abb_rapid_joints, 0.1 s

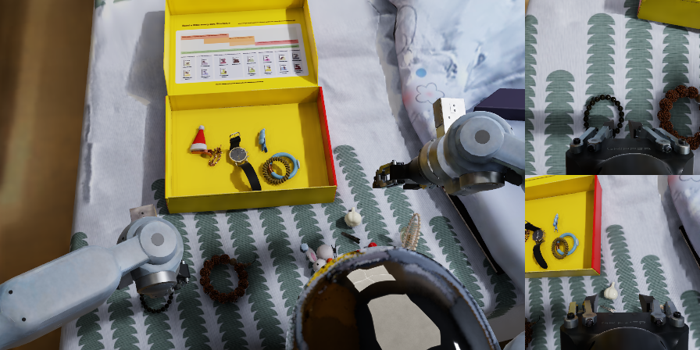R joints 12 13 -51 122 150 -27 62, 420 -252 179, 31 15 -94, -18 -96 -22, 58. L joints -18 -37 76 -115 -145 18 -66, 377 177 50, 13 0 -99, 0 -100 0, 22. Camera -41 104 1223, 46 -12 -88, -25 -97 0
T_ROB_R: MoveAbsJ [12.0,13.1,-50.8,122.1,149.6,-27.3,61.5], vmax, fine, tool0;
T_ROB_R: g_MoveTo 57.5;
T_ROB_L: MoveAbsJ [-18.0,-37.4,75.7,-114.8,-144.6,17.7,-66.2], vmax, fine, tool0;
T_ROB_L: g_MoveTo 21.6;

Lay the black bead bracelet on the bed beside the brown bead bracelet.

T_ROB_R: g_MoveTo 58.2;
T_ROB_L: MoveAbsJ [-23.4,-33.7,73.0,-119.2,-150.8,20.3,-70.5], vmax, fine, tool0;
T_ROB_L: g_MoveTo 23.0;
